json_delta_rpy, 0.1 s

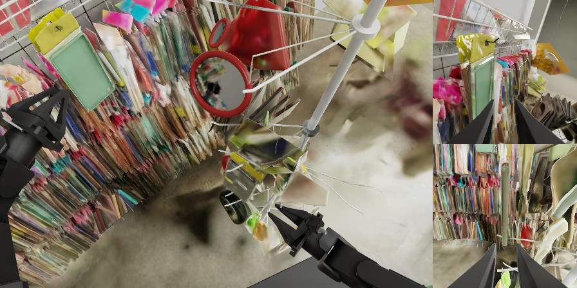R 309 -49 635, 90 42 -13, 43 -90 0, 24. L 603 283 904, 71 -71 1, -69 -69 22, 24. Camera 186 153 1380, 41 -17 -90, -39 -92 0

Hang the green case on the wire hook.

{"done": true}
